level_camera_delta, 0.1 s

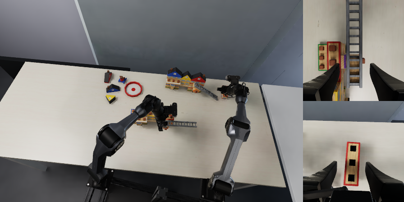R 539 990 686, 7 82 56, 99 1 -14, 56. L 102 917 418, 34 94 -3, -5 -1 -100, 55. Camera 1056, 2 86 51, 100 -3 0

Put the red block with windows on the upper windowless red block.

R501501501500500500500 L500500500500500500499
